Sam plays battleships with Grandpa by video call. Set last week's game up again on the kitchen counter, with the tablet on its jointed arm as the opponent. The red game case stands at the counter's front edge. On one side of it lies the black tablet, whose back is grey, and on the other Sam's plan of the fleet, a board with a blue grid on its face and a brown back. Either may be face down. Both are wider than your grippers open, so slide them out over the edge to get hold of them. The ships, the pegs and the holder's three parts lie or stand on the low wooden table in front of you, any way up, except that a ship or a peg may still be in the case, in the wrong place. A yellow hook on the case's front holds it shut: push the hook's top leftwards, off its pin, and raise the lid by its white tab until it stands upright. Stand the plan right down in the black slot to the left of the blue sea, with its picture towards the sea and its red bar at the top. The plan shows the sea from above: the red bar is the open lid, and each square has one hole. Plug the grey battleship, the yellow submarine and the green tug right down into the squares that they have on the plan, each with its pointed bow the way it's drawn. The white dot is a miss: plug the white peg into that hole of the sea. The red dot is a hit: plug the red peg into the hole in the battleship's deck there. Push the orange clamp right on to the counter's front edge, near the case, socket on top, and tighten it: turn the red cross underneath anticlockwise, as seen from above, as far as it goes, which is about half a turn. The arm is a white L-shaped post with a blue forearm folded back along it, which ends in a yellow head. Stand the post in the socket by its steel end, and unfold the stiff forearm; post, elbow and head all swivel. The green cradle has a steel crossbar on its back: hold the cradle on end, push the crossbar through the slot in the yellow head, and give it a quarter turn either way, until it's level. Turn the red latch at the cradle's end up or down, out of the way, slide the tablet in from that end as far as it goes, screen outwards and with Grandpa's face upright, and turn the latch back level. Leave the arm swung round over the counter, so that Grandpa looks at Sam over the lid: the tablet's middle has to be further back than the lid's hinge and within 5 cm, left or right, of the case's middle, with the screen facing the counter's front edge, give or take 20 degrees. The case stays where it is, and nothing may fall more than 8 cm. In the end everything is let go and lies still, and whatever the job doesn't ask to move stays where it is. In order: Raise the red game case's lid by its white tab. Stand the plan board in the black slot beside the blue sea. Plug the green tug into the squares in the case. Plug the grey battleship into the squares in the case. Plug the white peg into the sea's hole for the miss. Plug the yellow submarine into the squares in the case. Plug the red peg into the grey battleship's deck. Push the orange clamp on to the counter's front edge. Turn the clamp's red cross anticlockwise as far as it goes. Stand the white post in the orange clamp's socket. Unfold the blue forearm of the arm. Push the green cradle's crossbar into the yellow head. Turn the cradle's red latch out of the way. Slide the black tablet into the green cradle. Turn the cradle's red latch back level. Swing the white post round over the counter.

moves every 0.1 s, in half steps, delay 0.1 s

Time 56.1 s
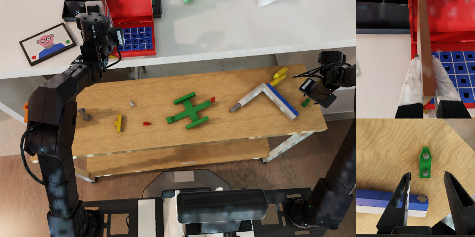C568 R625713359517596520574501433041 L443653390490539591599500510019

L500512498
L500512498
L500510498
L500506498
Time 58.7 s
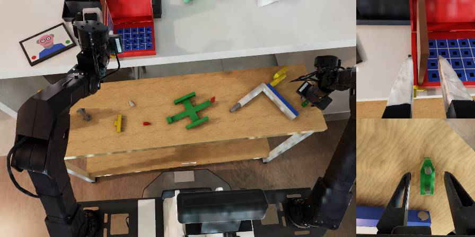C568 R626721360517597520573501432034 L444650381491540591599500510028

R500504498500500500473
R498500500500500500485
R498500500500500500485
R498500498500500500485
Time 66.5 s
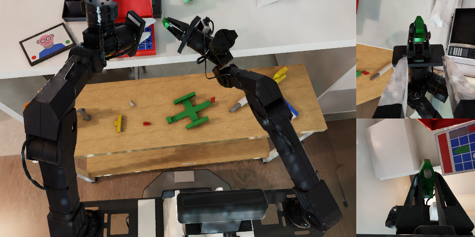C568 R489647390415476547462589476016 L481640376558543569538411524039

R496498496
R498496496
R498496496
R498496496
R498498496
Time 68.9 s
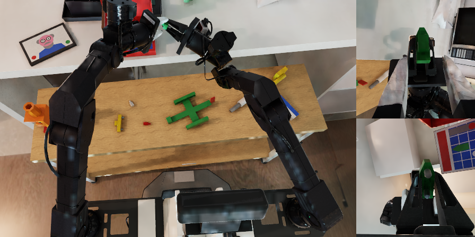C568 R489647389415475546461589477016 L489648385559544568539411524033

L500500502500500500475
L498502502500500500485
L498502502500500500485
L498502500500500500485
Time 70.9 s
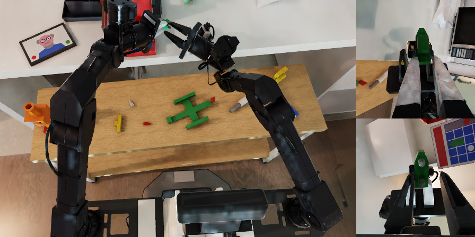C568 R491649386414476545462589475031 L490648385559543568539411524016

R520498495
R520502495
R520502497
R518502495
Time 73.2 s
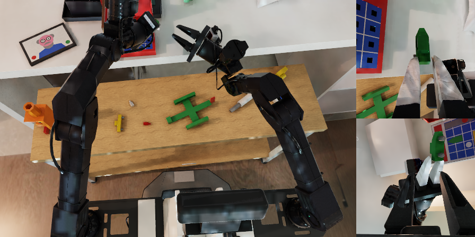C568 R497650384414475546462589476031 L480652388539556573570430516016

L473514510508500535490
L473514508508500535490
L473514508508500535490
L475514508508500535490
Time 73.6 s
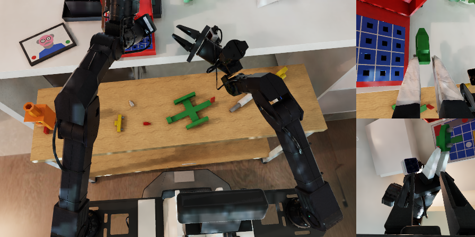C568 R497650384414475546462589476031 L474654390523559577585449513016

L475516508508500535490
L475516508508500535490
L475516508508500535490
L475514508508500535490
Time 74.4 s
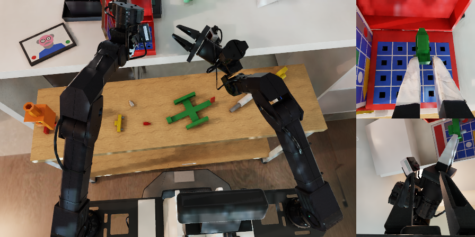C568 R497650384414475546462589476031 L462660395495555583599493511016

L500512500502500506490
L498516500502500506490
L500516500
L498516500502500506490
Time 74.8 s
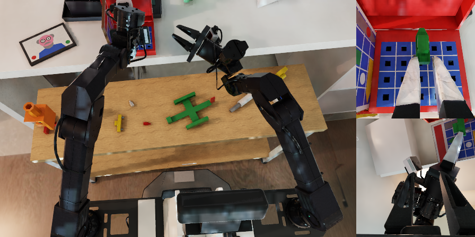C568 R497650384414475546462589476031 L462663395493554584599497511016

L498514500502500506490
L500508498
hold
hold
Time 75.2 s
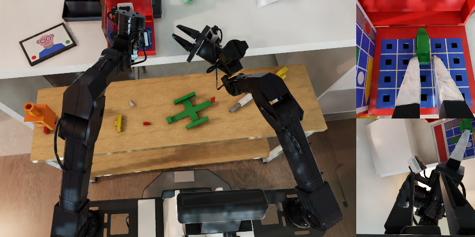C568 R497650384414475546462589476031 L461665395491553584599499511016

L502496500
L502496500
L502496500
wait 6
L502506498
L502512498502500502490
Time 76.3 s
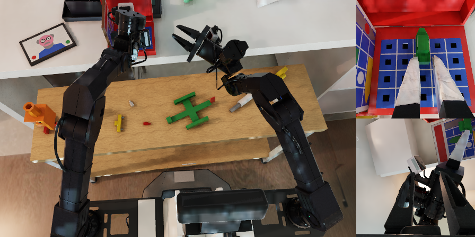C568 R497650384414475546462589476031 L461665395491553584599500511016

L502512498
L500518498
L500516500
L500512500
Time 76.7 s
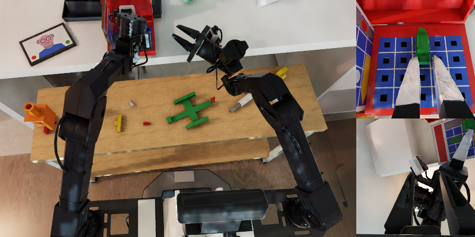C568 R497650384414475546462589476031 L462667395491552585599500511016

L500508500
L500506500
L500506500
L500504500
L500504500
hold
L498506500
L496510502498500500490
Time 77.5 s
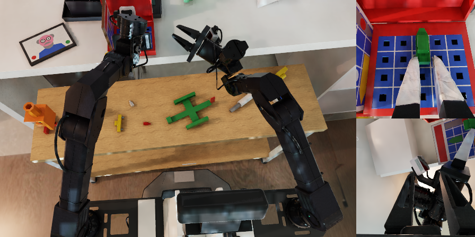C568 R497650384414475546462589476031 L462667395491552585599500511016

L496508500
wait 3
L498506500
L498510500
L498514500
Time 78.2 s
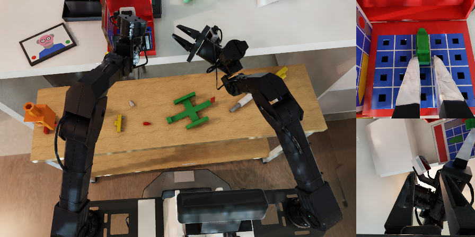C568 R497650384414475546462589476031 L462668395491552585599500510016

L500516500
L500512500498500500514
L500506500500500500508
L500502500500500500506
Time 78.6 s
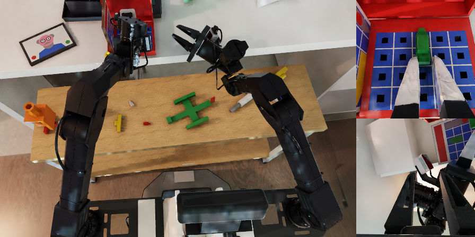C568 R497650384414475546462589476031 L462670395491552585599500510021

hold
hold
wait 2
L501484484
L504468470
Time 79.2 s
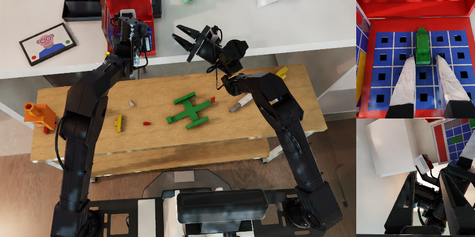C568 R497650384414475546462589476031 L461670395491552585599501510024

L505454462
L509444460
L504464474
L503484488
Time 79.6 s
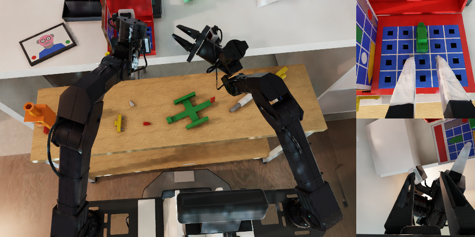C568 R497650384414475546462589476031 L462663388491552585599501510024

L500496498
hold
hold
hold
L491504477489506509518
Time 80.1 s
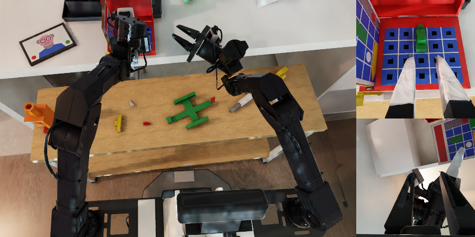C568 R497650384414475546462589476031 L462661388491552585599501510024

L481506455481512521518
L476506444476514524511
L471498448480514523500
L469506452478516523500
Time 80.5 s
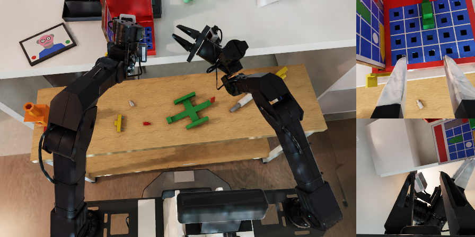C568 R497650384414475546462589476031 L459665380489562578599515501042

L467518452476518522500
L467522456475518520500
L465526456475518518500
L465528460475518516500
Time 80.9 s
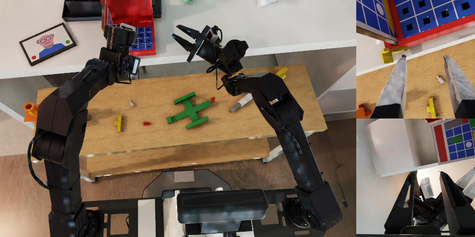C568 R497650384414475546462589476031 L453669371488572568594530485042

L463532459475518516500
L462534463475518516500
L462536465473520514500
L462538467473520512500
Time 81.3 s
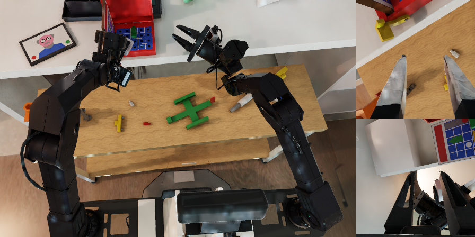C568 R497650384414475546462589476031 L447676363488582556587536466042

L460540467473520512500
L458546467471522512500
L458546467471522510500
L456546469471520508500
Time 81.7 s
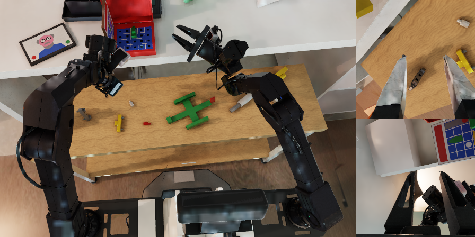C568 R497650384414475546462589476031 L440683357488590542576536446042

L456546471472522506500
L456546473472522506500
L454544473472522504500
L454544475472524502500
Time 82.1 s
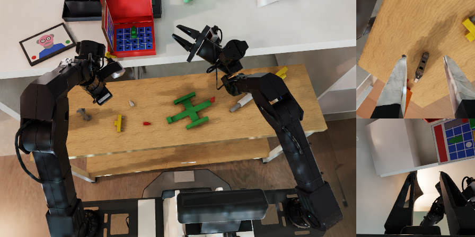C568 R497650384414475546462589476031 L431692350488596525563527427042

L452542475474522502500
L469526486484512503500
L473522486486510501500
L473522488486516501500
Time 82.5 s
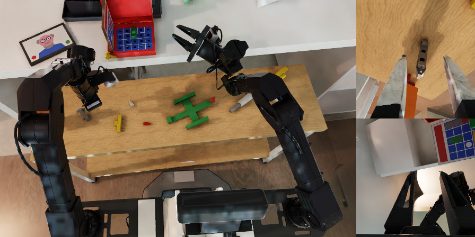C568 R497650384414475546462589476031 L424699346488599511552515416042

L467522486484514501500
L478516493490506501500
L482512495492506501500
L482510495492508499500
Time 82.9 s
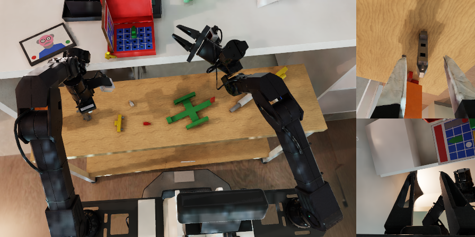C568 R497650384414475546462589476031 L420703344488599503545508411042

L482508495492508499500
L482510495494506500500
L486508497494506502500
L486506497494506502500
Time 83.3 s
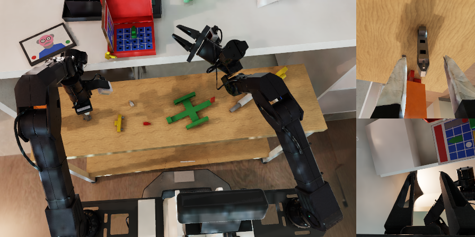C568 R497650384414475546462589476031 L417705342488599498540503409042

L486508497494506500500
L488506497
L492502499
hold
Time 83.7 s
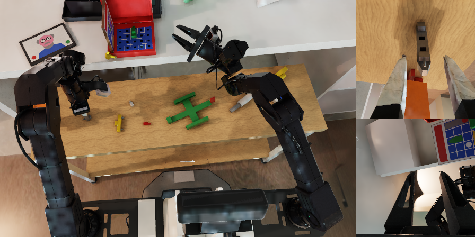C568 R497650384414475546462589476031 L415706341488599495538500407042

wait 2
L494516498
L492534495
L492540493
L494538494
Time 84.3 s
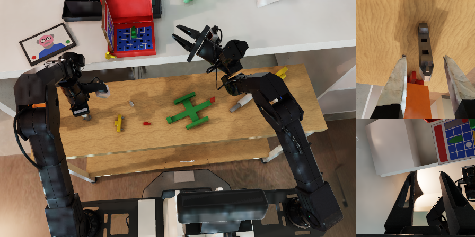C568 R497650384414475545462589476031 L414709341488599496537501407042

L494532496
L494530496
L496518498498498500460
L498508498498498500460
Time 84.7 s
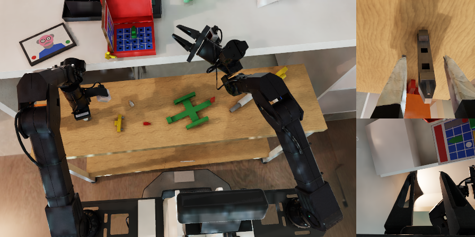C568 R497650384414475545462589476031 L413715341488599496537501407035

L500502500500500502473
L500500502500500502485
L500500502500500500485
L500500502500500500485
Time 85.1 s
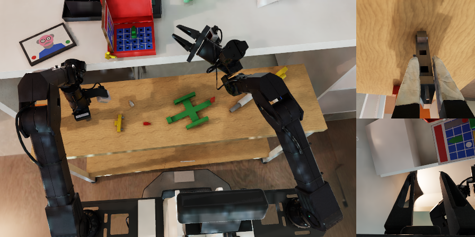C568 R497650384414475545462589476031 L413716340487599495538500407016

L500488502
L502478502
L500458500
L500442502
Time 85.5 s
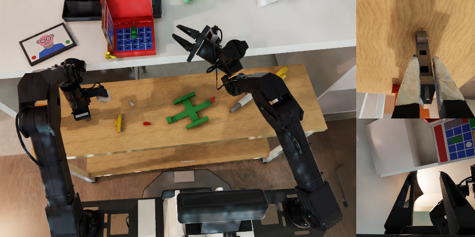C568 R497650384414475545462589476031 L413714340487599493538498407016

L500456506
L500478506
L500494500
hold
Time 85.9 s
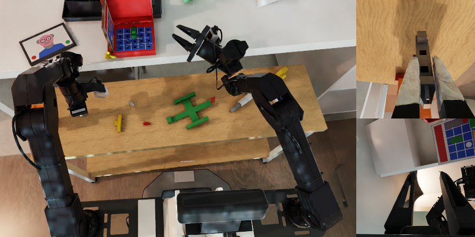C568 R497650384414475545462589476031 L413707341487599495538500407016

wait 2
R519476491 L536470500508490499490
R535450482 L572440501516482499490
R548426477 L596416500522482499490
R550416473 L596410498526482500490
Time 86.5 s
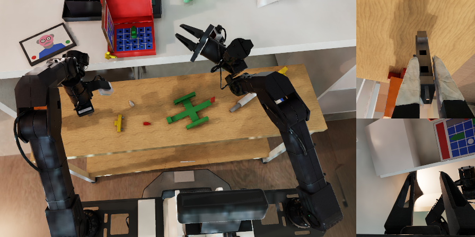C568 R501646382414477546462589475031 L421701340488599499547505412016

R529448482 L577422493524484500490
R511478493 L563434490522488499490
L555440492520488499490
R498510498 L534460494514494501490
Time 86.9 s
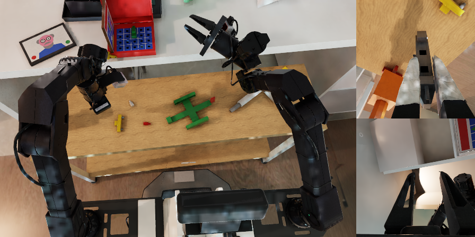C568 R506635379415474545461589478031 L435688339487598512558517420016

R498508498 L534458496518492501490
R498506498 L539452493522484499490
L542452495522490499490
L542446499528490500490
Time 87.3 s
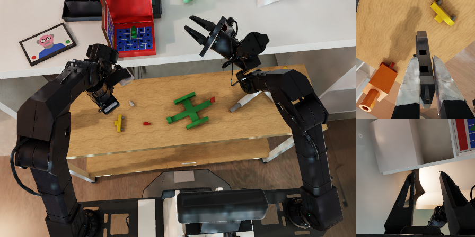C568 R506636379415474545461589477031 L442680338485596522564526428016

L542444503534484498490
L544442505536486496490
L542442509536486494490
L535446514536486494490
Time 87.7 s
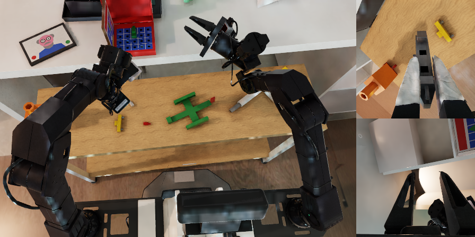C568 R506636379415475545461589476031 L450670339483590541572540444016

L533450520537486492490
L530454526537486490490
L530456530537488490490
L530460536537488488490
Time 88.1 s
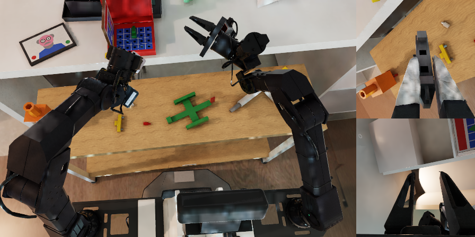C568 R506637379415475545461589476031 L456660343481578560580547463016

L529464540537488486490
L529468546535486486490
L529470550533488484490
L530476558533490482490
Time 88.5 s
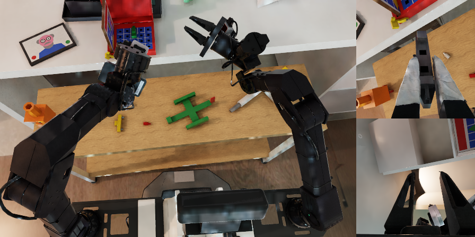C568 R506637379415475545461589476031 L461653351481563576587546483016

L528482562533488482490
L530490566531490480490
L529496570532492478490
L517500547519494487490
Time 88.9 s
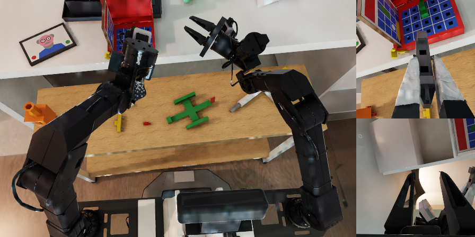C568 R506637379415475545461589476031 L466649363483547587593536499016

L515506547517494487490
L518506561523494484490
L516502555521496485490
L510520555517498485490
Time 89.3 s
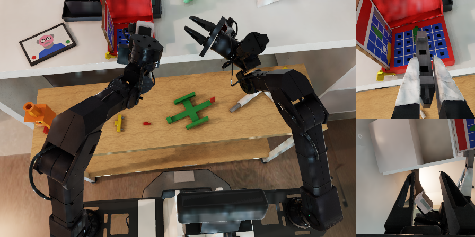C568 R506637379415475545461589476031 L470649373484536592596526507016

L512526563519498481490
L510520563521498483490
L508530559519498485490
L506536555517500485490
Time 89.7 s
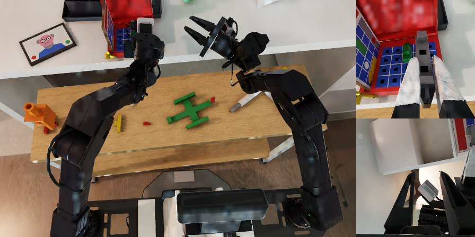C568 R506637379415475545461589476031 L472653384486525596598514511016

L503534550515502487490
L501528540511500489490
L500518528507500492490
L501512518506500496490
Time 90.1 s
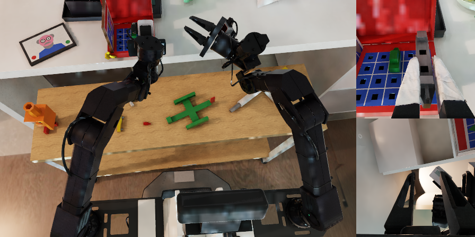C568 R506637379415475545461589476031 L473660392488519597599505511016

L499512512506500496490
L499514510
L499514508504500496490
L499514508
